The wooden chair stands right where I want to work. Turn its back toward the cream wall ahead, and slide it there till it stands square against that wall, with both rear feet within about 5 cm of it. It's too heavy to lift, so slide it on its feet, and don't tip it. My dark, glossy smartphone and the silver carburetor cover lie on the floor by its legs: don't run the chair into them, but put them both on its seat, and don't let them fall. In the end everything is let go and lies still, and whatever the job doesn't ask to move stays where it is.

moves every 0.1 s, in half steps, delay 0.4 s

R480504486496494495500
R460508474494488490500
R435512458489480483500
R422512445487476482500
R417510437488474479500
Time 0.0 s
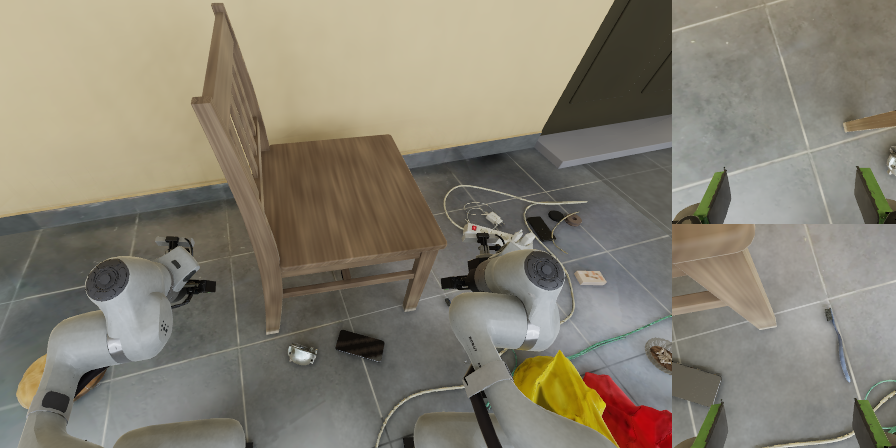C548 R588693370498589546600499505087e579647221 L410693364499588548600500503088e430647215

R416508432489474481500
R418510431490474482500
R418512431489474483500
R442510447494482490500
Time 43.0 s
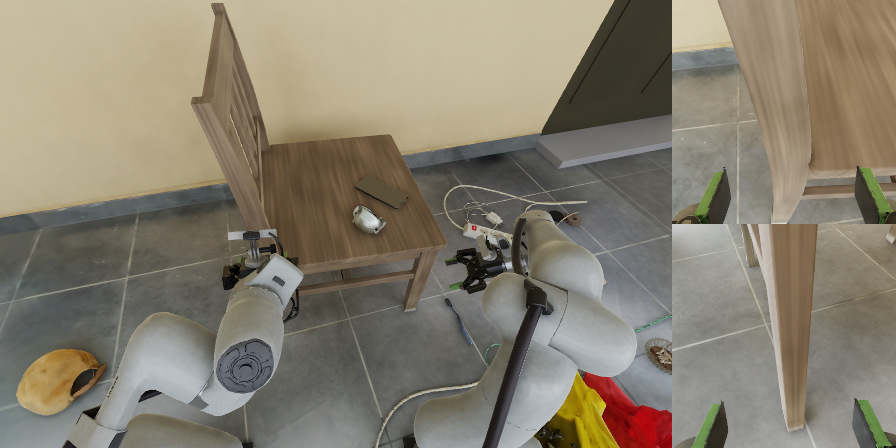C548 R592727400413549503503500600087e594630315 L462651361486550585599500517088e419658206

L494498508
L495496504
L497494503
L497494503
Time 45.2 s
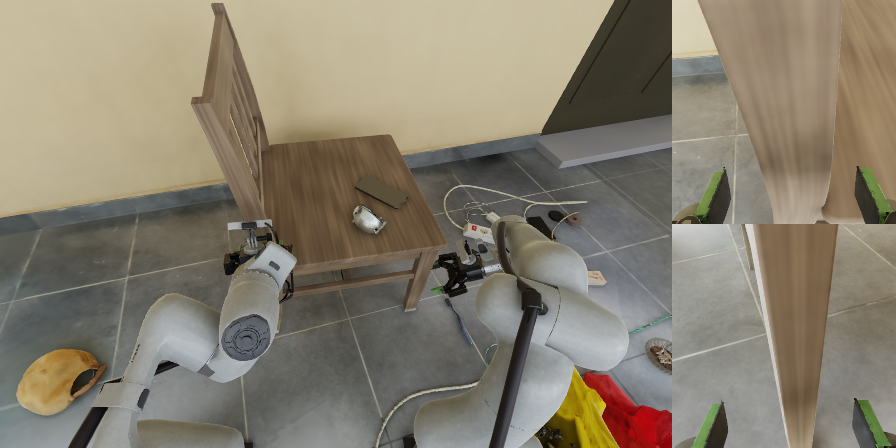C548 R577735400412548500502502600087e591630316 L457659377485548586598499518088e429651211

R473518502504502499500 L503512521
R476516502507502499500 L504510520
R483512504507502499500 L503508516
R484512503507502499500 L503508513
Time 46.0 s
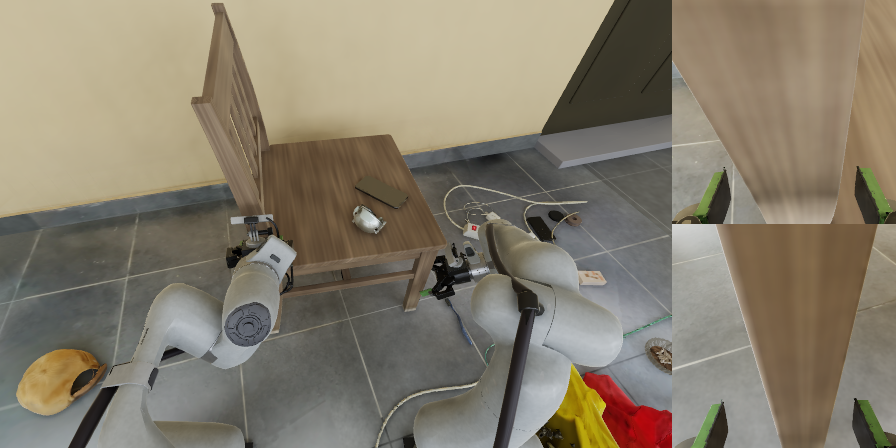C548 R570739400412548501503503600087e589630316 L456662381485548586598499517088e432647215

R493508504507500499500 L505504509500498500460
R495508504507502499500 L506502508500498500460
R495508504507502499500 L501500504499498498460
R495508504506502498500 L501500504499498498460
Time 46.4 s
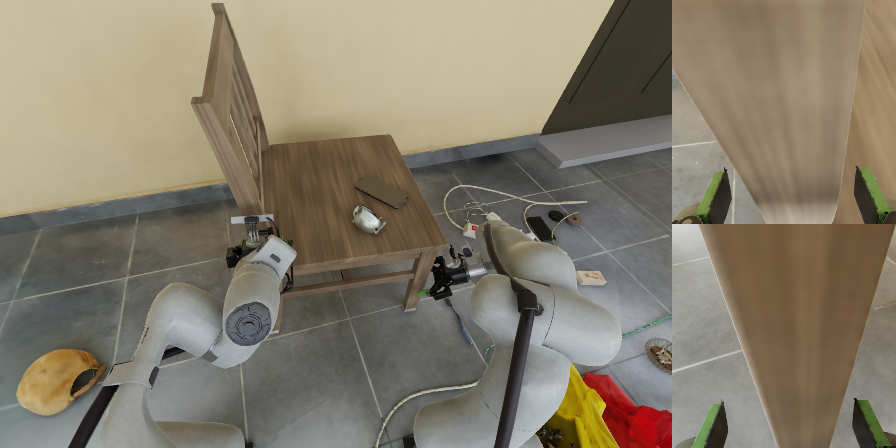C548 R568739400412548501503503600087e589630316 L456662382485548586599500517071e432647215

R496506501 L501500504499498498460
R497502500 L501500504
L501500504
L501500504
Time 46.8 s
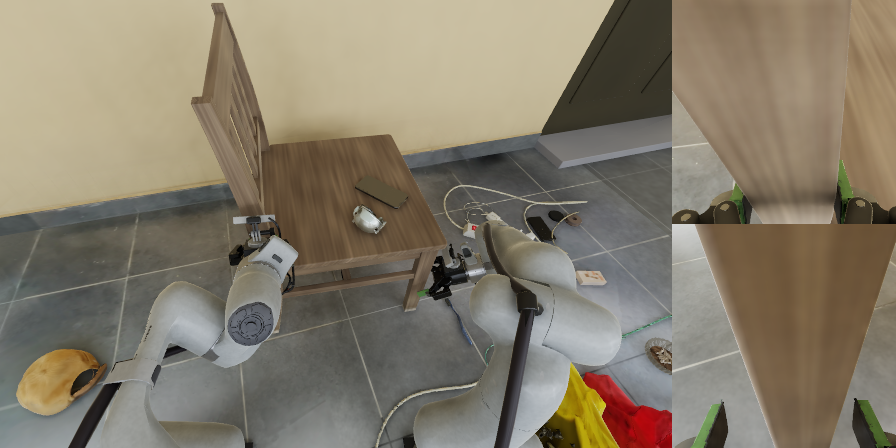C548 R568740400412548502503502600087e589630316 L457662382485548586599500517056e432646216

L501500504
R503500500500500500460 L501500504
R500502500500500500460 L501500504
R498502501500498500460 L501500504
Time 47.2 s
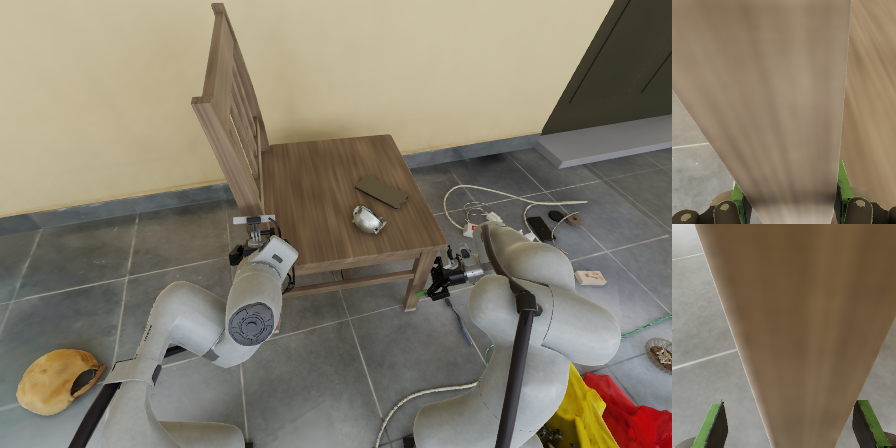C548 R567740400413549503504500600087e588629316 L457662382485548586598500517056e432646216

R498502501500498500460 L501500504
R498502501500498500460 L501500504
R500502500500500500460 L501500504
R498502494498498501461 L501500504
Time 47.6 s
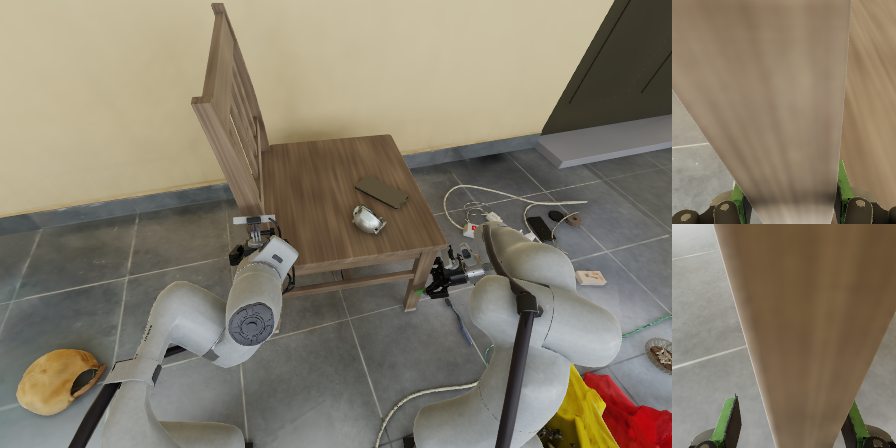C548 R568740400413549503504500600056e588629315 L457662382485548586598500517056e432646216

R498502494498498501461 L501500504
R498502494498498501461 L501500504
R498502494 L501500504
R498502494 L501500504
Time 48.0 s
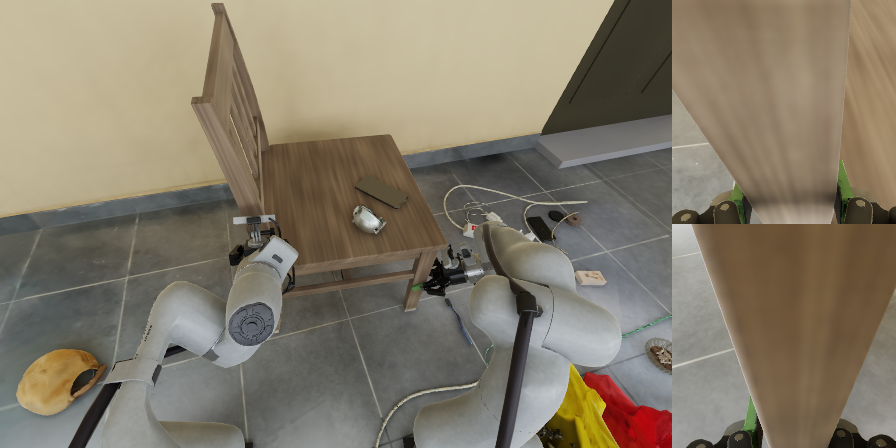C548 R568740401413549504504500600039e588629315 L457662382485548586598500517056e432646216

R498502494 L501500504
R498502494 L501500504
R498502494 L501500504
R498502494 L501500504
R498502494 L501500504
R498502494 L501500504
R498502494 L501500504
R499502496 L501500504
R498502494 L501500504
R498502494 L501500504
R499502496 L501500504
R498502494 L501500504
R498502494 L501500504
R498502494 L501500504
R498502494 L501500504
R499502496 L501500504
R498502494 L501500504
R498502494 L501500504
R498502494 L501500504
R498502494 L501500504
R498502494 L501500504
R498502494 L501500504
R498502494 L501500504
R492502491 L493500504499500498490
R486502486 L483500501499502498490
R480502483 L477500504
R476502478 L471500503499504498490
R471502475 L467500504
R468502472 L461500504499506498490
R466502469 L460500505499506498490
R466502469 L459500504500506500490
R466502469 L460500502500506500490
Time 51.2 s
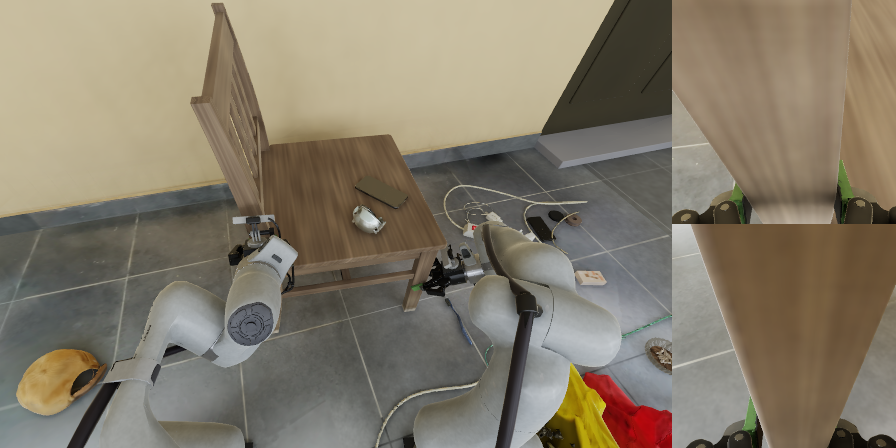C548 R567740401413549504504500600039e588629315 L456662382485548586599500517056e431646216

R467502470 L462500501498506501490
R467502470 L462500501498506501490
R467502470 L462500501498506501490
R500500500500500500490 L500500500500500500490
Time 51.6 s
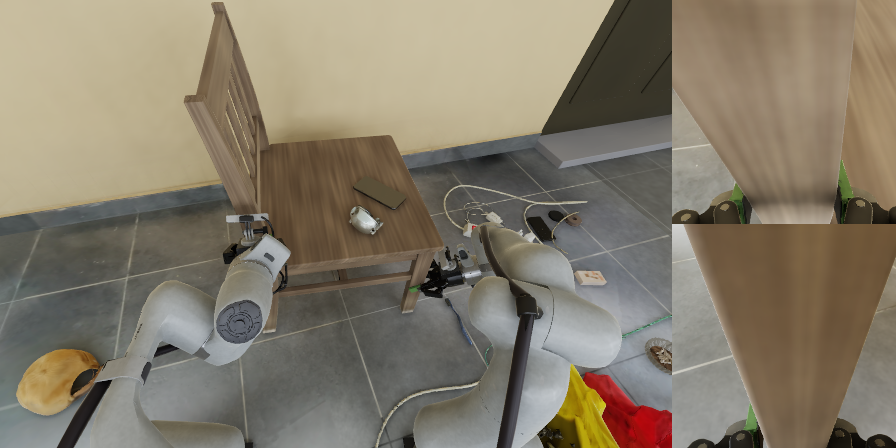C548 R564740399412548503503500600037e588629314 L453662383487548587599499515056e429646216

R500500500 L500500500
hold
hold
R497500497 L494500500
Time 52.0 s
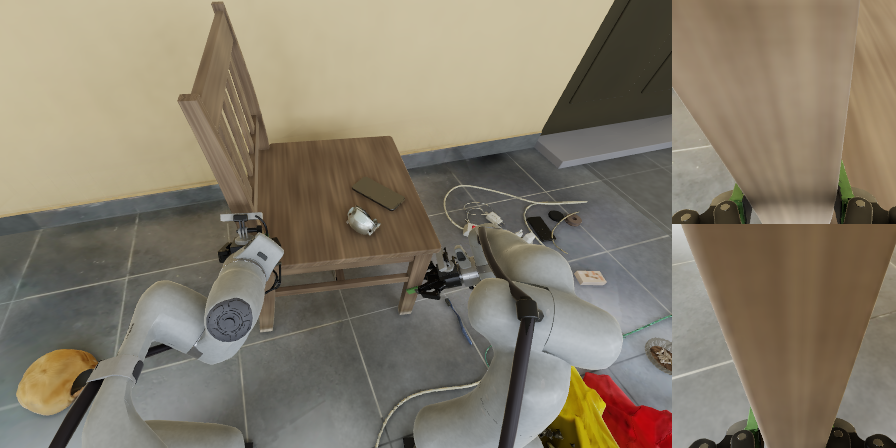C548 R563740397412548502503500600036e587628313 L451662384488549587599499514056e428645216

R491500492500504497490 L486500502500502503490
R488500489 L481500503
R486500486 L476500502
R481500484 L471500503500504503490
R479500481 L467500504
R476500478 L464500504
R475500477 L463500505500506503490
R475500477 L464500504500506503490
R472500476 L464500504500506503490
R500500500500500500490 L500500500500500500490
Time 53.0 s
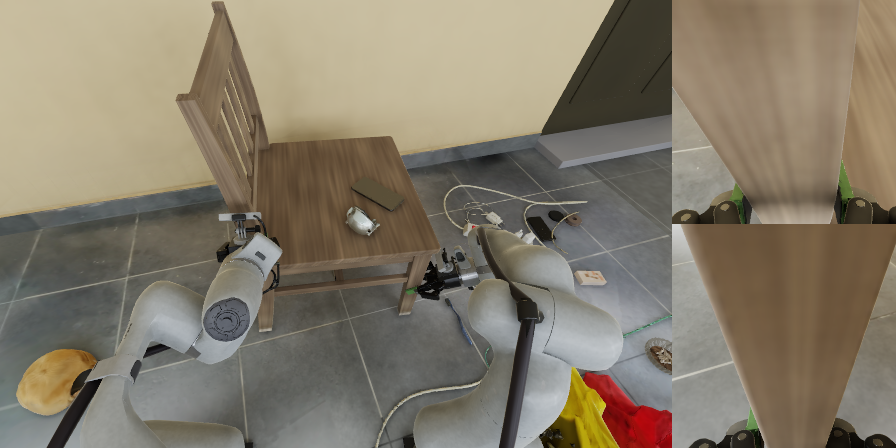C548 R562740397412548502503500600036e587628313 L450662384489548587599499514056e428645217

R500500500 L500500500
hold
hold
R493500495 L491500502498502501490
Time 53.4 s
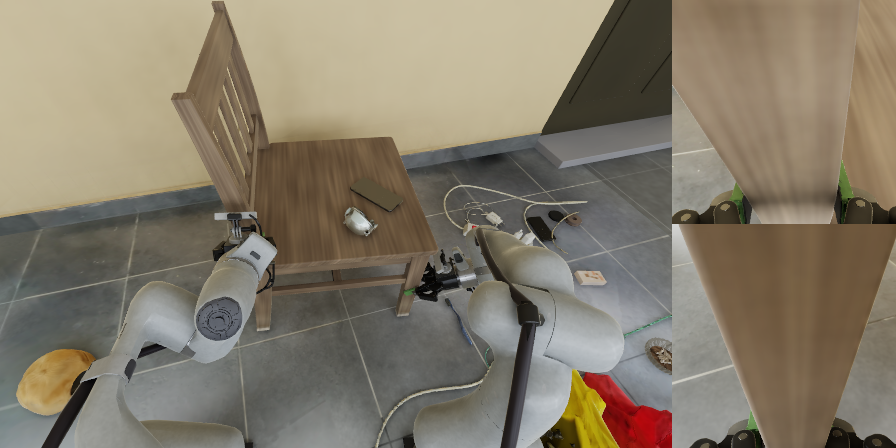C548 R560740396412548502503500600035e586627312 L448662384490548587599499513056e427645217

R485500489500504497490 L481500503
R483502486 L477500504
R477502483 L473500505498504501490
R476502481 L470500505
R476502481 L470500505
R500500500500500500490 L500500500500500500490
hold
R508500506
R508500506
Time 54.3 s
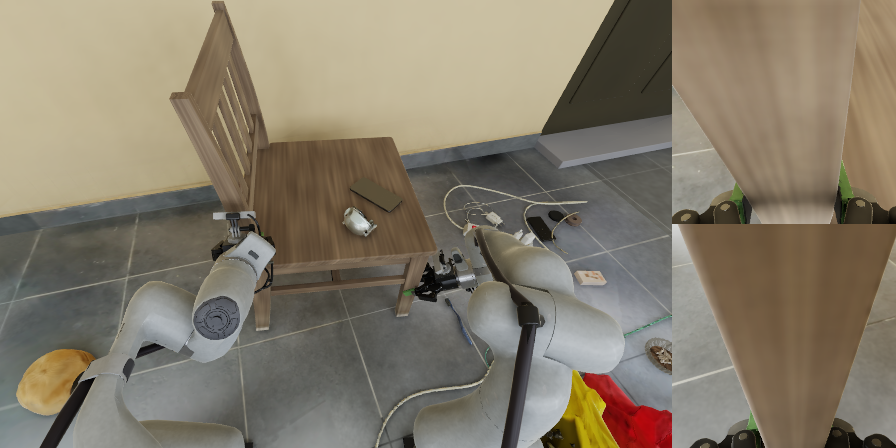C548 R560740395412548502502500600035e586627311 L448662385490548587599499512056e427645217

R497500497500502500490 L486500502500502500490
R484500487500506497490 L470500505500504503490
R472500479 L458500507500508503490
R461500470500506497490 L445500510500510503490
R450500463500506497490 L437500512500510503490
R448500460500506497490 L432500513498512501490
R445500460500506497490 L432500513500512503490
R500500500500500500490 L500500500500500500490
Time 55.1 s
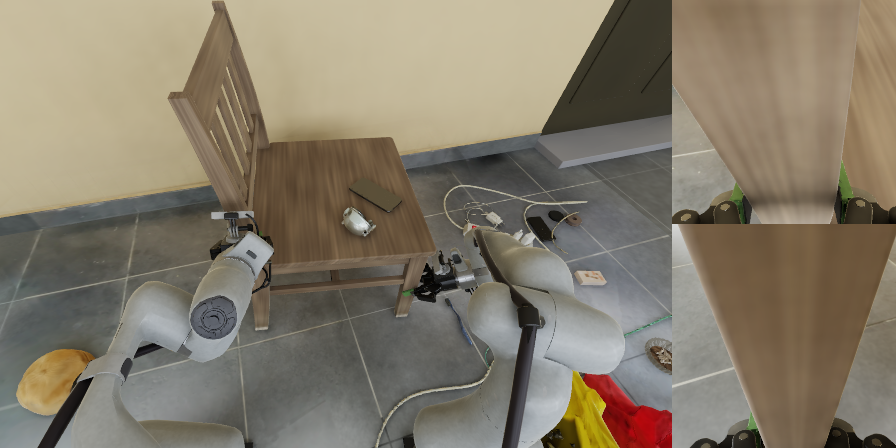C548 R558740394412548502503500600034e585627310 L446662385491548587599499511056e426645217

R500500500500500500490 L500500500
R519496513 L519500494
R519496513 L519500494
R519496513 L519500494
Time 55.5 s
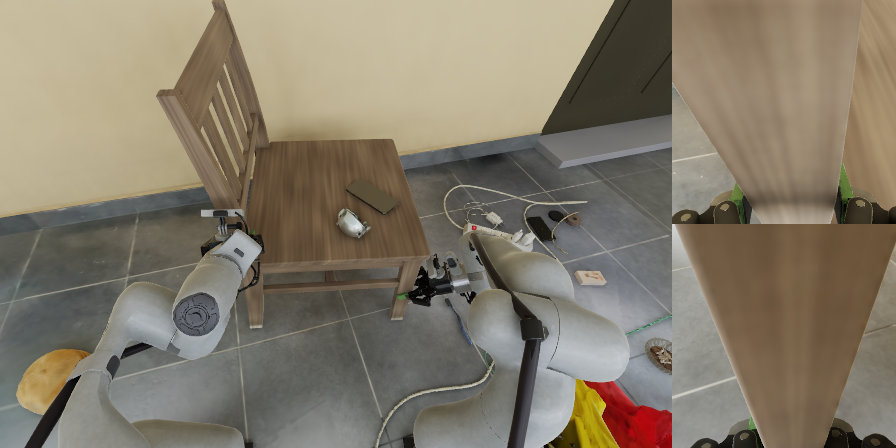C548 R553740391412548503504500600033e584625307 L441662387493548587600498508056e424644218

R519496513 L519500494
R519496513 L519500494
R519496513 L519500494
R519496513 L520500493
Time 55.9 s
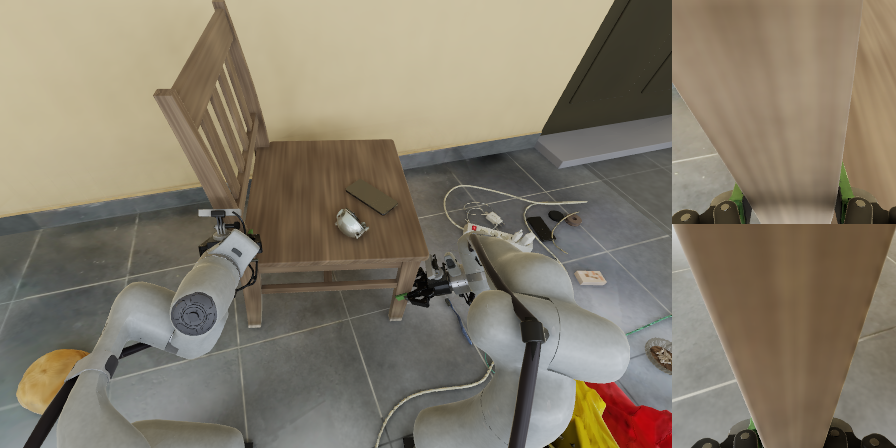C548 R553740391412548503504500600033e584625307 L441662387492548587600499510056e424644218

R519498513 L519500494
R518498511 L519500494
R516498513 L516500494
R515498511 L515500496
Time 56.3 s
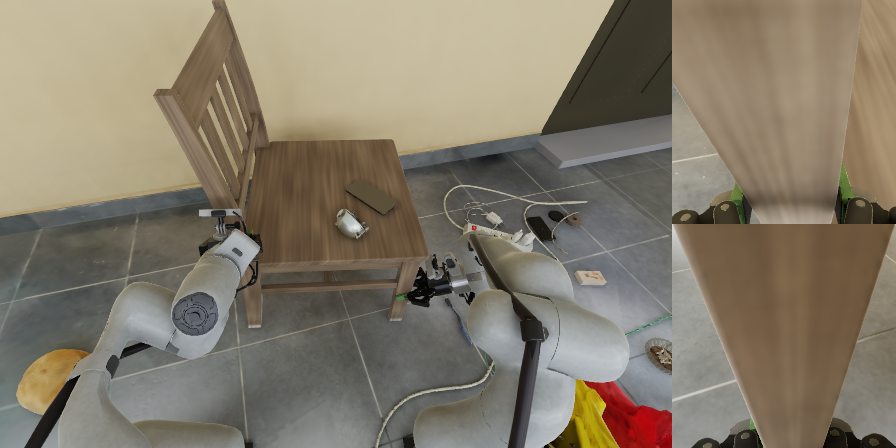C548 R554740391412548502503500600033e584625307 L441662387492548587599499510056e425644218

R513498510 L513500494
R513498510 L513500494
R513498510 L512500495
R511498509 L512500495
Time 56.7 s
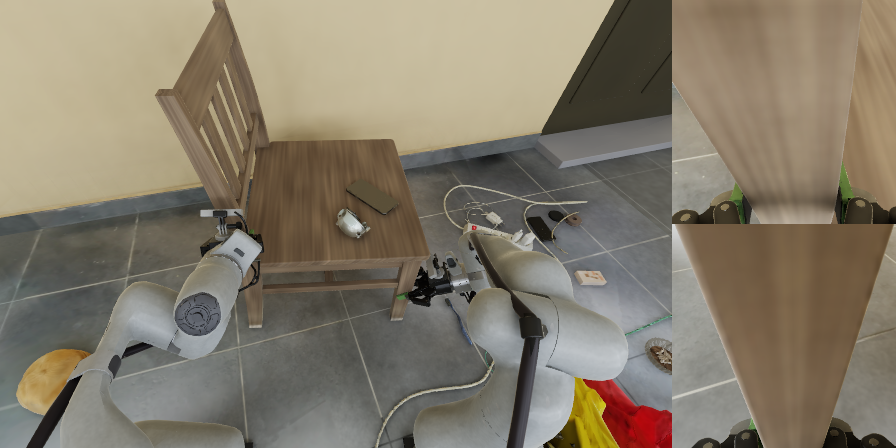C548 R554740391412548502502500600032e584626308 L441662387491548587599499511056e425644218

R511498509 L512500495
R509498508 L509500495
R509498508 L509500495
R509498508 L509500495
R500498503500506497490 L500500497498506501490
R493498498500508497490 L492498499497510503490
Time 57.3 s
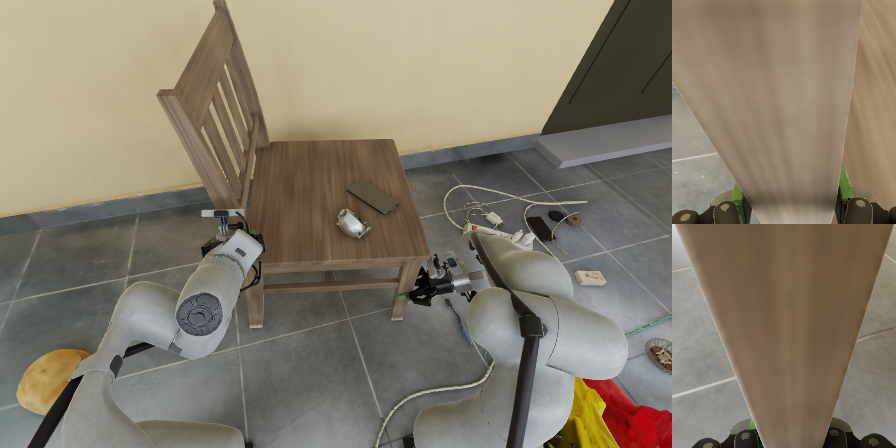C548 R555740391412548502502500600032e585626308 L442662386491548587599499511056e425644218

R486498493500508497490 L484498500497510503490
R481498490500508497490 L479500503497512503490
R474498485500508497490 L470500505498512504490
R468498480500508497490 L464498507500510503490
R459498477500510497490 L455498509500508503490
R453498472500510497490 L448498510500508503490
R443498467500508497490 L439498512500508503490
R436498462500506500490 L434498514501506504490
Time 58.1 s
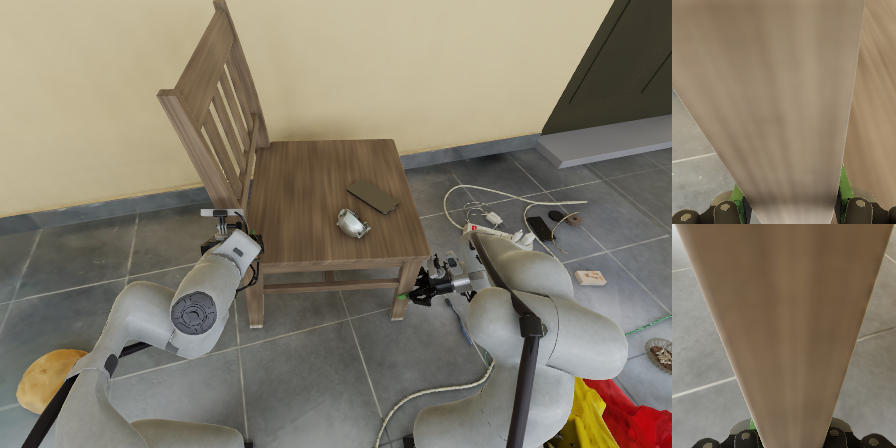C548 R555740391412548502502500600033e584626308 L442663386495549587600499507056e422644218

R431498459 L428498517503506503490
R428498459 L425498517503504503490
R425496458 L423498518503504503490
R500500500 L500500500500500500490
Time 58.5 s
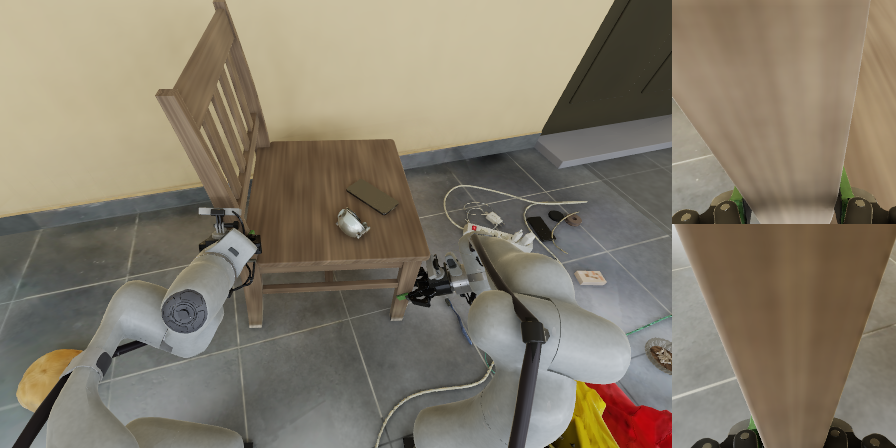C548 R554740391413548504505500600033e584625306 L441663387498549587600498503056e419643219

R500500500 L500500500500500500490
hold
hold
hold
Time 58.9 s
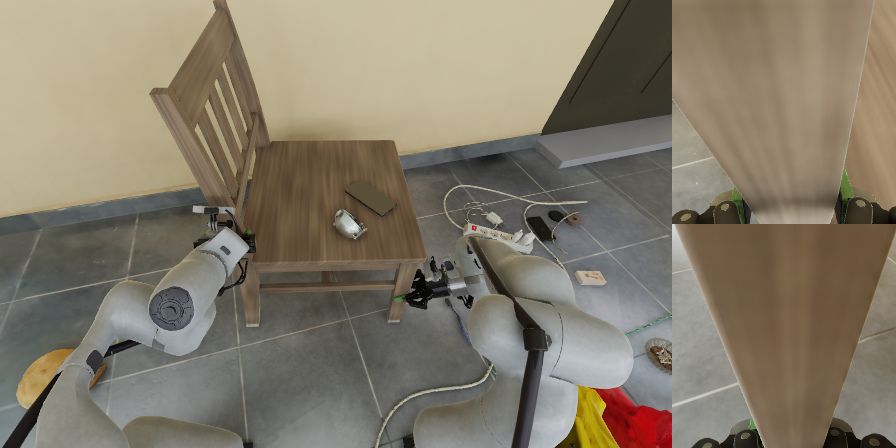C548 R552740389413548505506500600033e583624304 L439663388501550587600498500056e416643220

hold
R494500500 L495500504501496502490
R489500499500500500490 L489498509503490503490
R484500500 L485498513503490503490
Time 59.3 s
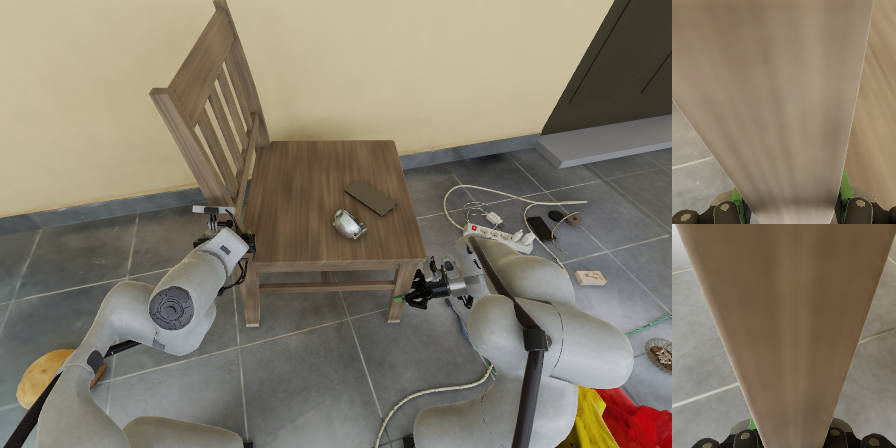C548 R552740389413548505506500600033e583624304 L439663388500550587600498501056e418643219

R479500500 L479498518503494503490
R472500501 L474498522
R466500500 L468498527
R459500501 L462498535503500500490
R452500502 L454498542503502500490
R443500501 L445498549
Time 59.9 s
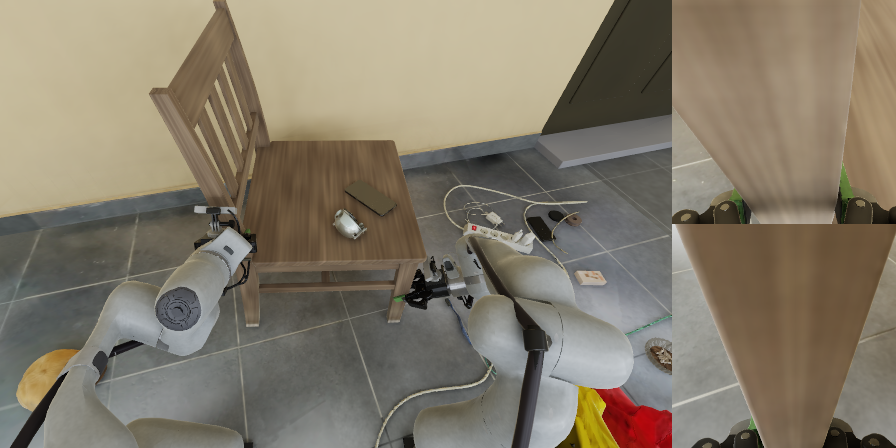C548 R552740389413548505506500600033e583624304 L439663388497549587600500503056e420643220

R435500500 L437498556503504500490
R429500500500502500490 L433498560500504500490
R423500499 L428500561500504500490
R422500498 L427500562498504501490
R419500498 L424500562500504503490
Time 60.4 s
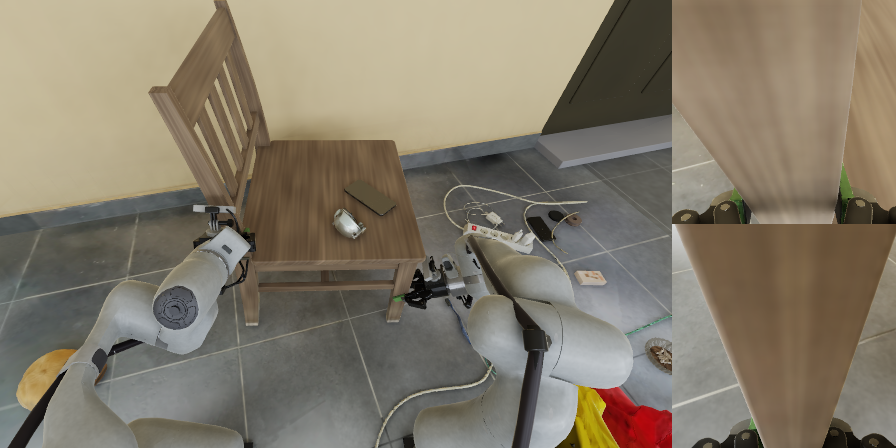C548 R550740390413548505505500600032e583624304 L437663390499548588600499501056e419641221

R418498496500504500490 L423500560
R500500500500500500490 L500500500500500500490
hold
L509500489
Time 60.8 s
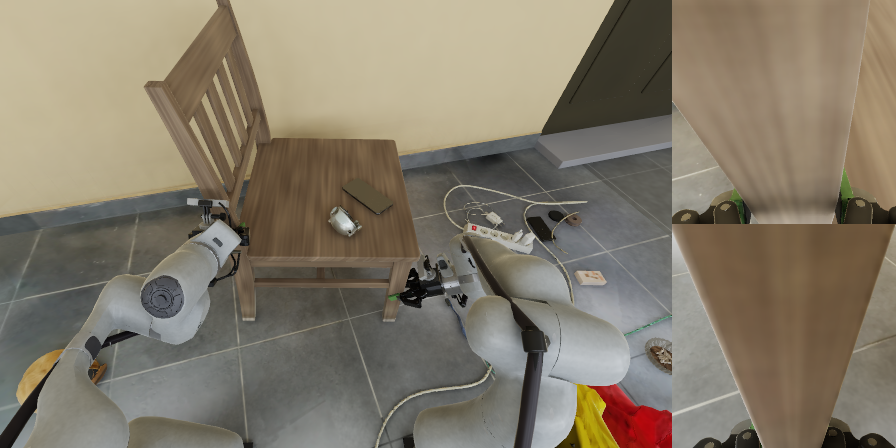C548 R547740390413548504505500600031e582624304 L434663394503549587600498498056e416638225

L508500488
L507500489
L505500490
L505500490
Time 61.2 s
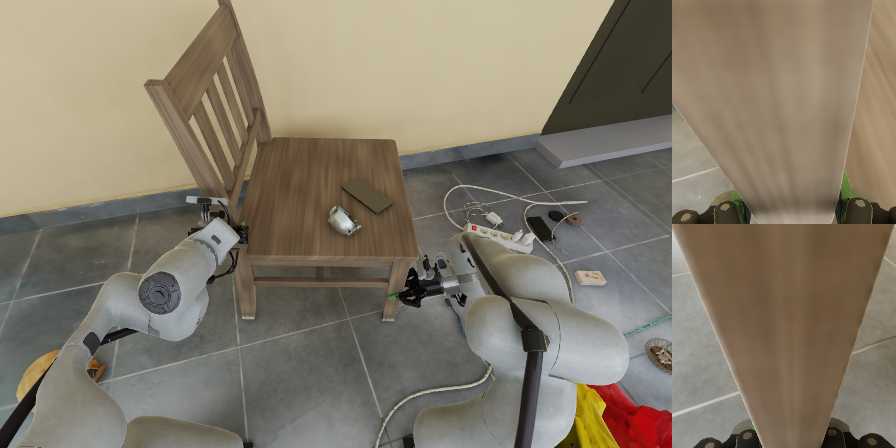C548 R547740391413548504505500600031e582624305 L434663395503549587600498498056e416637226

L505500490
R487500498 L497500497501496502490
R479500497500504500490 L490500503503492503490
R475500498 L484500509503492503490
R470500499 L479500512501494502490
R465500499 L476500518
R460500500 L471498522503498500490
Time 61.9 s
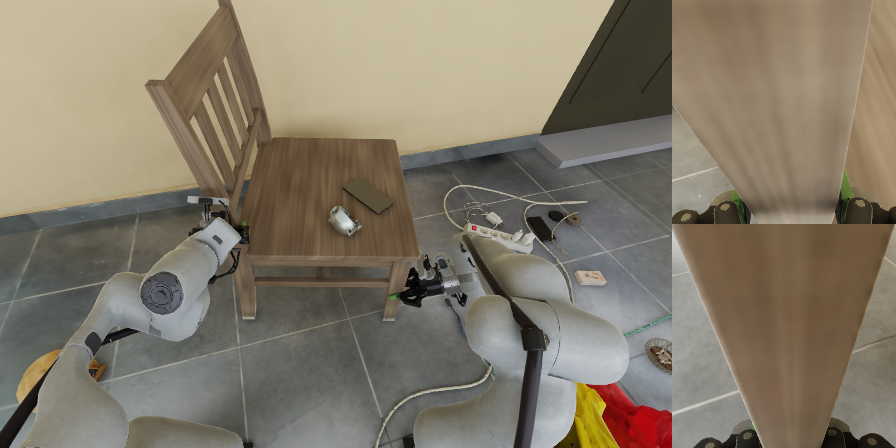C548 R547740391413548504505500600031e583624305 L434663395502549587600499498056e417637226

R456500498 L467498526503500500490
R452500499 L462498530
R448500500 L459498535
R442500500 L454500539503502500490
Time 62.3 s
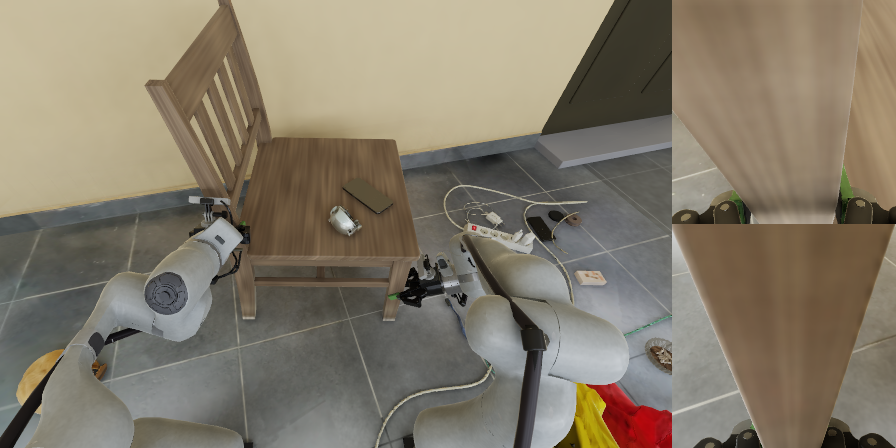C548 R547740391413548504505500600031e582624305 L434663395501549587600500500056e418637226

R439500499 L451500541
R436500499 L448500544500502500490
R500500500500500500490 L500500500
R500500500 L500500500
L508500491
L508500491
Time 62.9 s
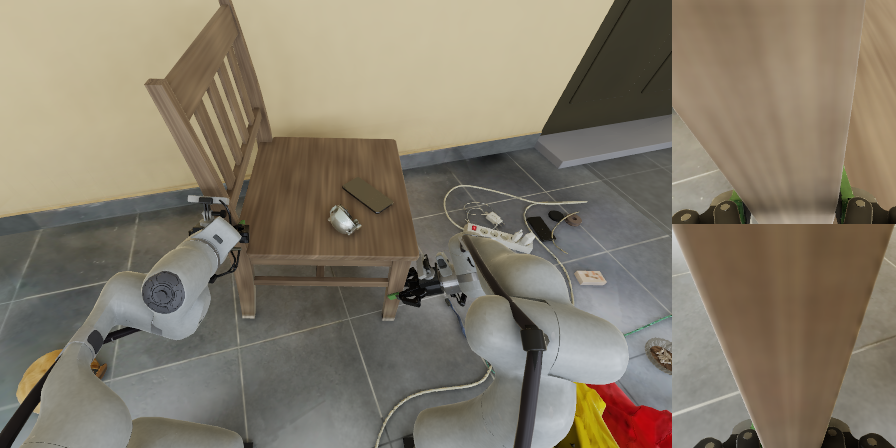C548 R547740391413548505505500600030e582624305 L434663396502549587600499498056e417637227

L508500491
L506500492
L505500490
L505500490
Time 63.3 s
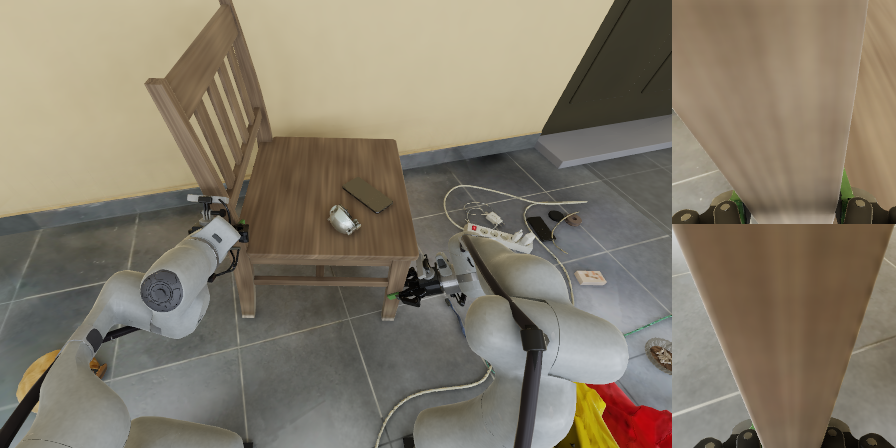C548 R547740391413548505505500600030e582624305 L434663396502549587600499498056e417636228

L505500490
R492500494 L499500493
R488500492500502500490 L495500494500496500490
R482500489 L490500495501494502490
R477500485 L485500497
R472500482 L480500498
R466500479 L476500499500498500490
R466500479 L476500499
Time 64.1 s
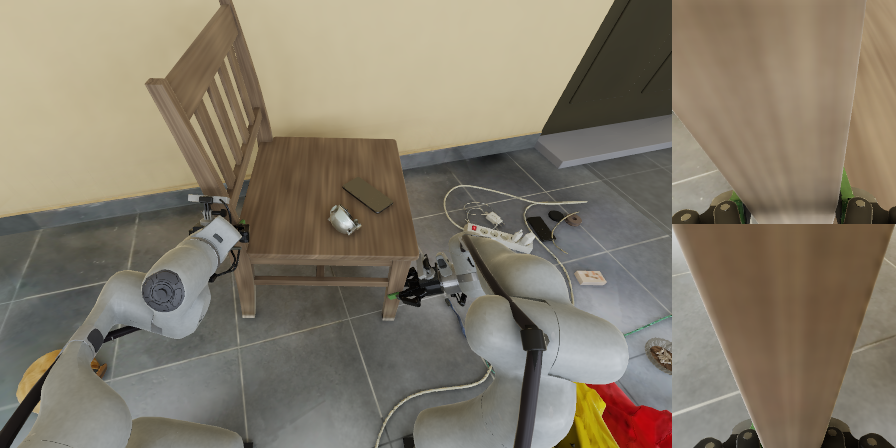C548 R547740391413548505505500600030e582624305 L434663396502549587600500498056e417636227

R466500479 L476500499
R466500479 L476500499
R466500479 L476500499
R468500478 L476500499
R468500478 L476500499
R468500478 L476500499
R468500478 L476500499
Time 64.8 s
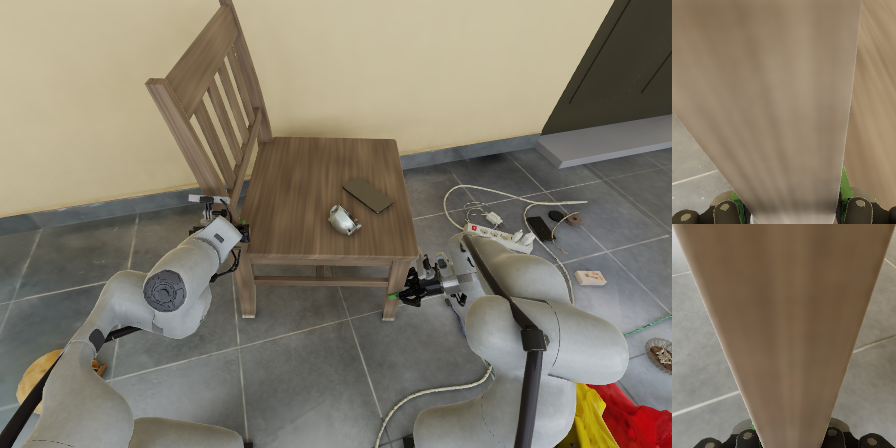C548 R547740391413549506507500600031e582624304 L434663396501549587600500499056e418636227

R468500478 L476500499
R468500478 L476500499
R468500478 L476500499
R468500478 L476500499
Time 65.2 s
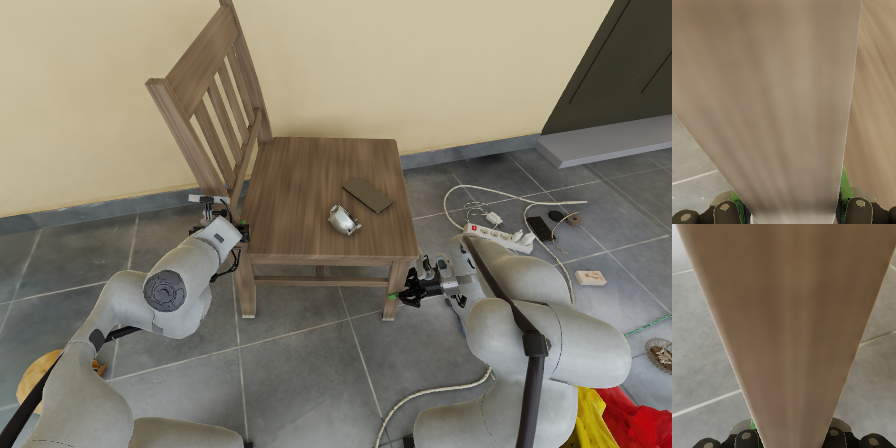C548 R547740391413549508508499600032e582624303 L434663396501549587600500499056e418636227

R468500478 L476500499
R469488479 L477488498
R473476481 L482476497
R468476478 L476476499
R462476474 L472476501
R457476471 L466476503503500500490
R452476468 L461476504
R446476464 L457474505504502499490
R443476464500496503490 L453474506
R440476464498496504490 L451474507504504499490
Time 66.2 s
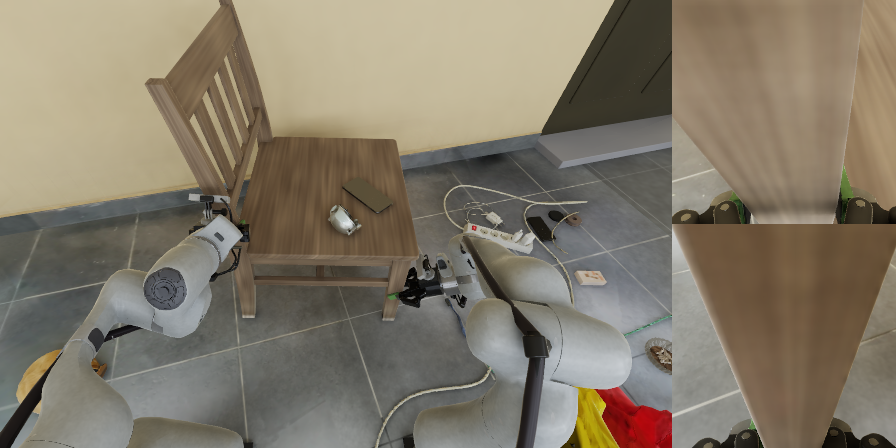C548 R547740391414550508509500600032e582624302 L434663396501550587600500499056e417636228

R440476464500494506490 L451474507
R440476467500494506490 L452474509
R442476468500494506490 L452474509506502500490
R500500500500500500490 L500500500500500500490
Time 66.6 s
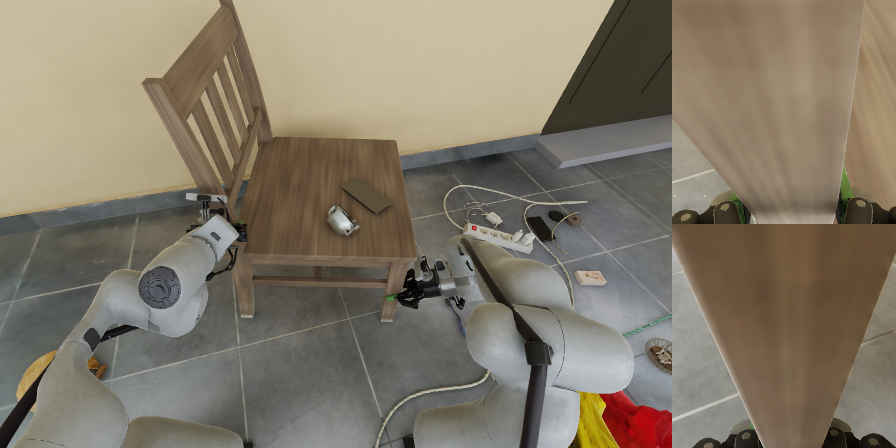C548 R545740390414551509510500600032e581623301 L432663396502550586600500497056e416636228

hold
hold
hold
R476490487500496503490 L480488507503500500490
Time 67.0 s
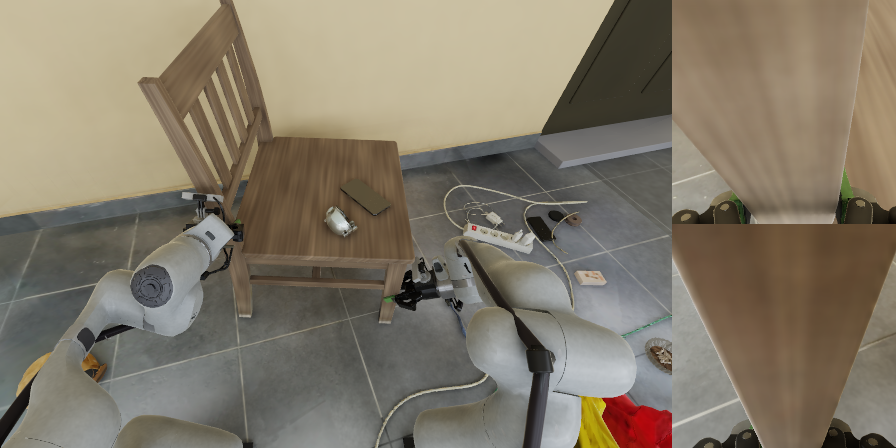C548 R544740389414551509510500599031e581623299 L431663396504550586600500496056e413636228

R451480473500494506490 L456478513504502499490
R444476469500494506490 L450474516
R439476465500494506490 L445474518
R435476464500494506490 L440474519506502500490
R500500500500500500490 L500500500500500500490
R500500500
hold
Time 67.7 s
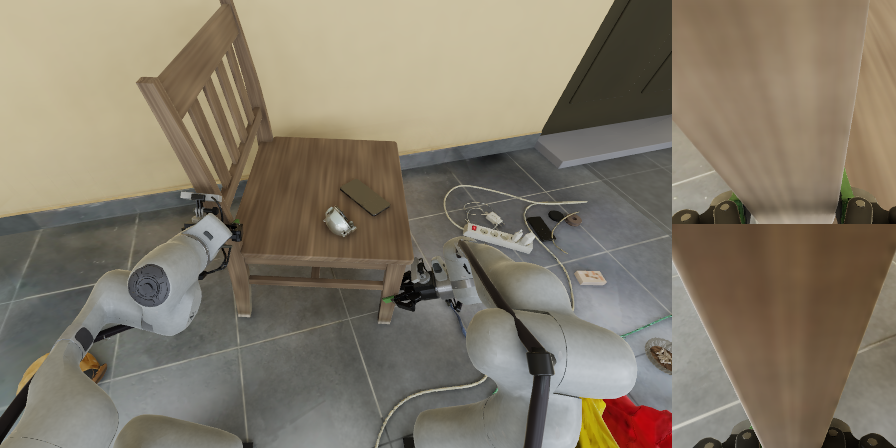C548 R542740388414551509510500599031e581623298 L430663397505551586600499495056e413636228

hold
hold
Le497500500
Le494502500
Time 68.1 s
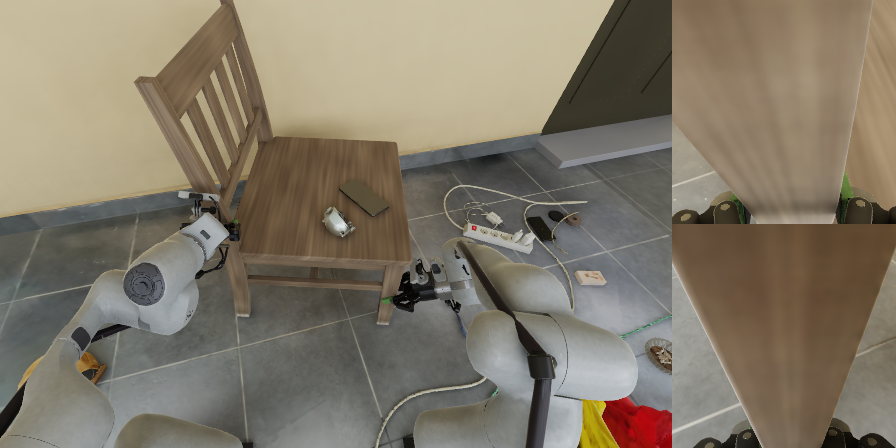C548 R542740387414551509510500599031e581623298 L429663397505551586600499494056e411636229

R490500495500496503490 L491498502503498500490
R480500488500492506490 L481498506506494500490
R470500483500492506490 L474498509506496500490
R459500477500494506490 L464498513506498500490
R450500472500494506490 L455498515506500500490
R437500467500494506490 L445498518506502500490
R428500462500494506490 L437498522506504500490
R500500500500500500490 L500500500500500500490
R500500500 L500500500500500500490
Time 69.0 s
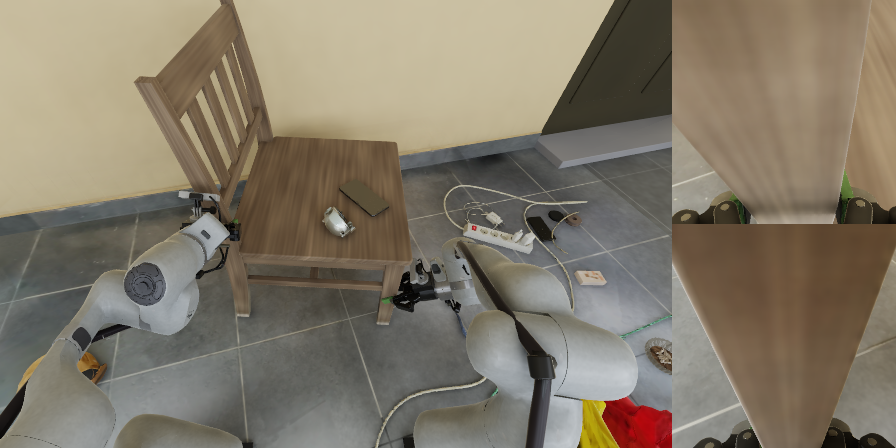C548 R542740387414551509510500599031e580623298 L429663397505551586600499494056e411636229

hold
hold
hold
R499500498500504500490 L497500500500502500490
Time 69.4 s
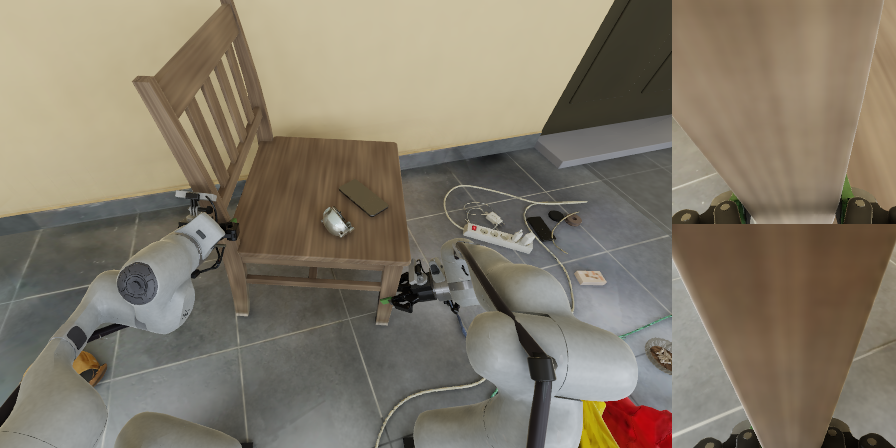C548 R541740387414550509511500599031e580622297 L428663397508550586600498492056e408637229

R490498495500508500490 L491498502500506500490
R485496492500512500490 L487498503500510500490
R480496488500516500490 L481496506500514500490
R471496485500518500490 L475494508501518502490
R466494482500518500490 L470494507501520502490
R459494477500514500490 L462494508503516503490
R454494474498512501490 L457494508503514503490
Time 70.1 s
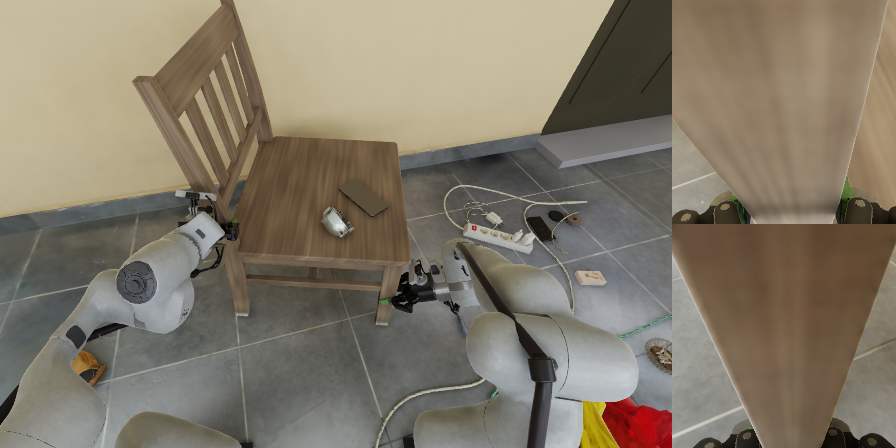C548 R541740387414550511513500599032e580622296 L428663398510551586599497490056e406637230

R448494470498510501490 L453494506504512505490
R500500500500500500490 L500500500500500500490
L500500500500500500490
hold
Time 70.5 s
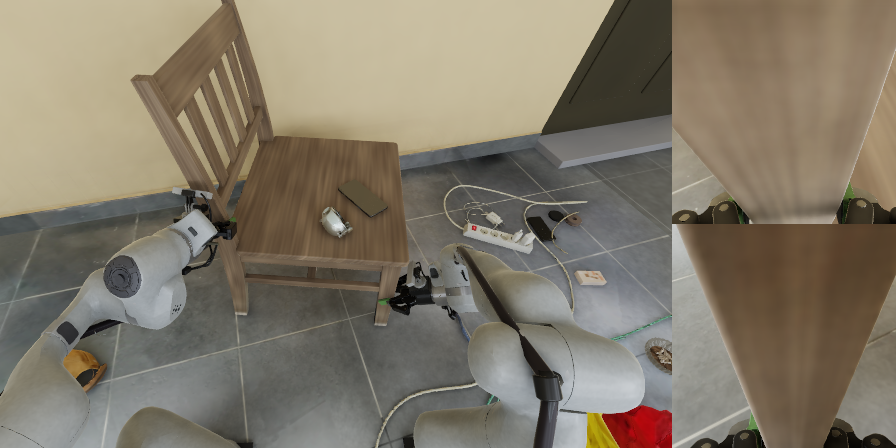C548 R539740386415551517520499598034e580622293 L427663399516551584599496483057e400638232

hold
hold
R497498497 L496498498
R494494492 L490496501
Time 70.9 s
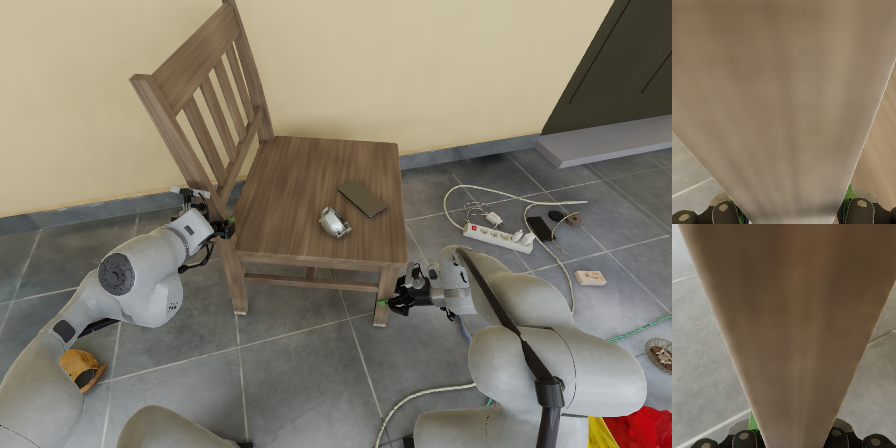C548 R539740386416551518521499598034e579621292 L427663399518551584598496482057e398638233

R488492486 L484496500
R483490483 L477494501
R480490480 L474494501
R478490477500500500490 L472494501500502500490
R474490475 L469494500
R471490472 L466494503
R467490470 L463494503502504499490
R464490467500502500490 L460494502
R460490466 L457494502502506499490
R459490464 L456494501
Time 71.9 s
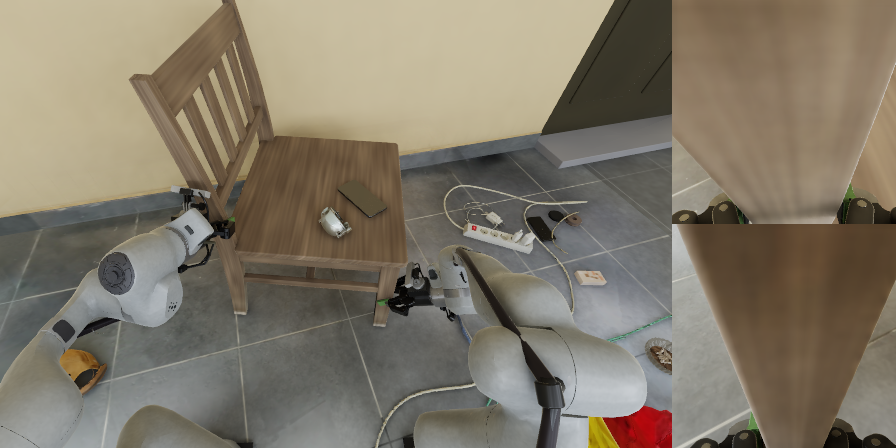C548 R539740386416551518521499598034e579621291 L427663399518552584598496482057e397638233

R458490463501502502490 L455494499
R458490463 L455494499502506499490
R455490462 L453494498503506500490
R454490461501500502490 L452494499503506500490
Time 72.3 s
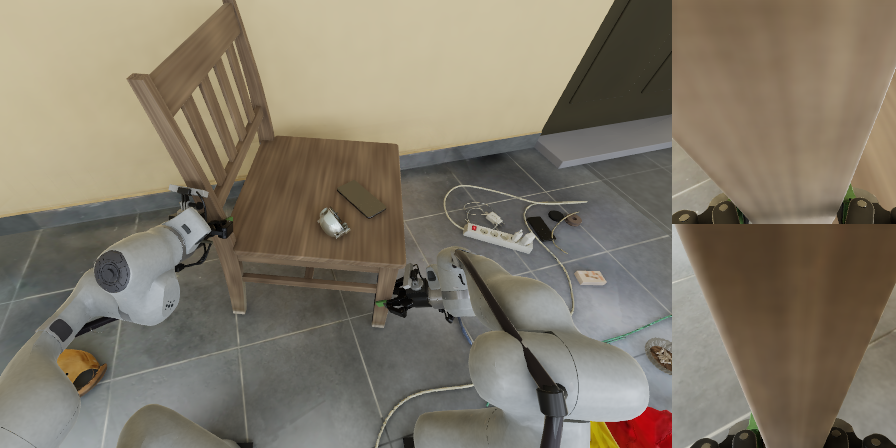C548 R537740385416551520522499597034e579621289 L425663400519552583598496480057e396638233

R452490459501500502490 L451494497504506499490
R449490459501500502490 L449494499504506499490
R447490456501500502490 L446494498503506500490
R500500500500500500490 L500500500500500500490
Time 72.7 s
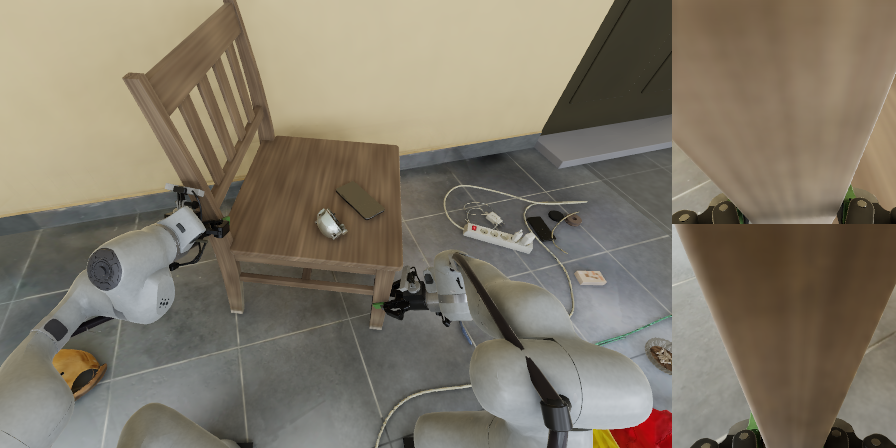C548 R535740383417551521524499597034e578621287 L423663400521552583598496478057e393639234

R500500500
hold
hold
hold
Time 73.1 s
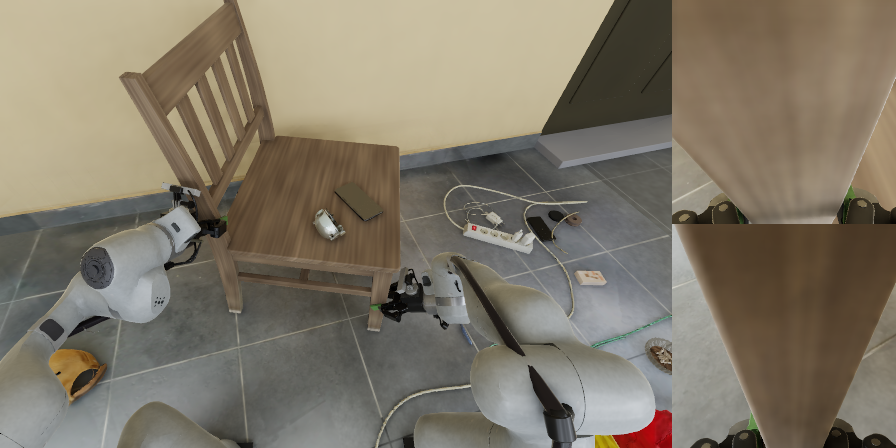C548 R533740382417551522526499597034e578621285 L422663401522552582597496476057e391640234

hold
hold
hold
hold
